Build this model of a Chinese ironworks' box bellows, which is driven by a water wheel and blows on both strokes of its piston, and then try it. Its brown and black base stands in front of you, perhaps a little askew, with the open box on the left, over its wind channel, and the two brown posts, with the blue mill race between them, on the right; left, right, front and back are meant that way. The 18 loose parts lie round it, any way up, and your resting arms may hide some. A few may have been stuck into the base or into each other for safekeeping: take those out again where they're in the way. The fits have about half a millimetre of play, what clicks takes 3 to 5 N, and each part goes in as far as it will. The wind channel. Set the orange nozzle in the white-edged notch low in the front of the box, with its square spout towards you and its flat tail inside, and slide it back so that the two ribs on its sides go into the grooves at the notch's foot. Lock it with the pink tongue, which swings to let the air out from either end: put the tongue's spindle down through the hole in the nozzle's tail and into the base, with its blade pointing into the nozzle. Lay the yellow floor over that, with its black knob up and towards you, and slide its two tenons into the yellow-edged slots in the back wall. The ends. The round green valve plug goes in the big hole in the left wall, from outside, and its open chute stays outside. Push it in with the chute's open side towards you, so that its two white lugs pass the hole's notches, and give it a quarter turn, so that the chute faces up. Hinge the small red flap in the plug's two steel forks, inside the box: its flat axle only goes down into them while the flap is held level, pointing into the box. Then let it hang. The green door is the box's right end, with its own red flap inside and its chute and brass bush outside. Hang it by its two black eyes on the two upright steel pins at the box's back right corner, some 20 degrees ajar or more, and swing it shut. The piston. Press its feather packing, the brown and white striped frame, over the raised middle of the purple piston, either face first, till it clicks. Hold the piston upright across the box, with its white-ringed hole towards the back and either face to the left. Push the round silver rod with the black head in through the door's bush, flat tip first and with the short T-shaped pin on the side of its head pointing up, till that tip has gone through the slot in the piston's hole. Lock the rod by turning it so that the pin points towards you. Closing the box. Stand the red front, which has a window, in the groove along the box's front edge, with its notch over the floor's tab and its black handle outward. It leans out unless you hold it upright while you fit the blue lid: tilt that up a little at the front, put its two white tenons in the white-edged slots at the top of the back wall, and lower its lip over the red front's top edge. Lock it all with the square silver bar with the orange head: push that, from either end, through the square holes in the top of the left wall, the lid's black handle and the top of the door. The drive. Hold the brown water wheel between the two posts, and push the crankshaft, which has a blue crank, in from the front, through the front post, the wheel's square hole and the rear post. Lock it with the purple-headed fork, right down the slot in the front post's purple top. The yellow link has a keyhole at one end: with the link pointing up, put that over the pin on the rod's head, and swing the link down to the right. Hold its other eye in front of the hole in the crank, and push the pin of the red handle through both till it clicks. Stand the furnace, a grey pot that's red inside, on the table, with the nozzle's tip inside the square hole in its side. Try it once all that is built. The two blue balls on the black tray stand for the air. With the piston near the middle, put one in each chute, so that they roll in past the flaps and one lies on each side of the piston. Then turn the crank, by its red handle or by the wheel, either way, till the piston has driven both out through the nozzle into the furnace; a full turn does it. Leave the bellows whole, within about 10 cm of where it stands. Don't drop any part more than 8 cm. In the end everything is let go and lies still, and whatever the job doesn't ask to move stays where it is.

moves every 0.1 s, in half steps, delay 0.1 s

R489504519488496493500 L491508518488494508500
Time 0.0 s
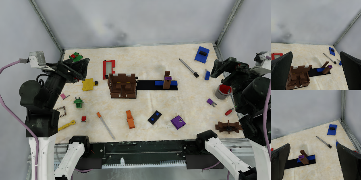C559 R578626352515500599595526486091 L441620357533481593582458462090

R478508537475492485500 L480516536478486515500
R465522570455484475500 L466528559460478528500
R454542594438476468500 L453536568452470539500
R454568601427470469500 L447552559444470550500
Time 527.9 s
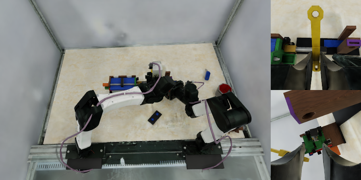C559 R526713383445529578499593464034 L514697384498538592600503501013

L522516523503508492490
L524508517504506489490
L520502510504506489490
L521494506504504489490
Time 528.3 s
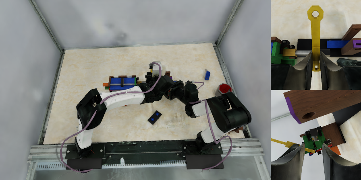C559 R526713383445529578499593464034 L514701386499539592600504499013

L518494505502504490490
L518494505502504490490
L518494505502504490490
L515494504502504490490
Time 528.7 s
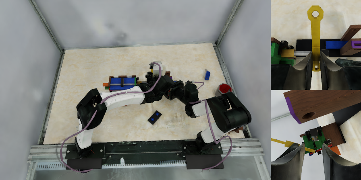C559 R526713383445529578499593464034 L515700386501538592600502498013

L510496502501502493490
L505498502
hold
hold
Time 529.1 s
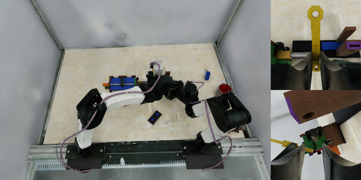C559 R526713383445529578499593464034 L517700387503538593600499497013

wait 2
R493504508
R485506519
R486504518
R484492526
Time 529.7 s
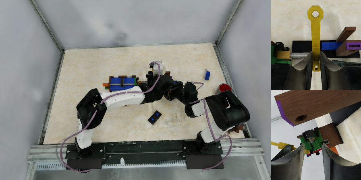C559 R526717383445533577500592460034 L517700387503538593600499497013

R483480528510502502500
R482480531510502502500
R486484527510504502500
R491484527508504503500
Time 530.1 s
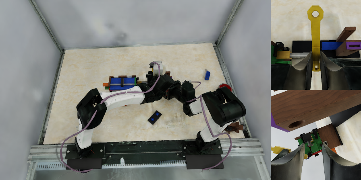C559 R523717385444532576500592461034 L517700387503538593600499497013

R491484527508504503500
R491482527507504501500
R492480524508504503500
R491482522507504501500
